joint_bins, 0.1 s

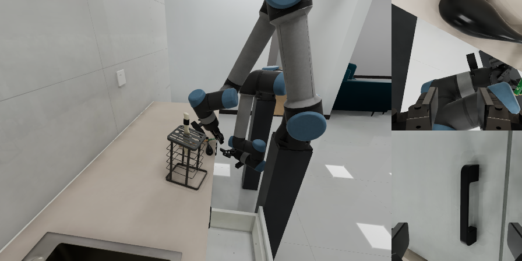R joints -116 -8 88 -80 -166 0, 283 1 221, 76 -64 0, 64 76 -1, 85. L joints -193 -70 136 -139 -114 -41, 331 295 458, -36 -34 -87, 55 -83 9, 36. Camera 328 1123 952, 13 -87 -48, -99 -14 0

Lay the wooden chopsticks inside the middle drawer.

128 128 128 128 128 128 255 123 135 114 136 133 128 108
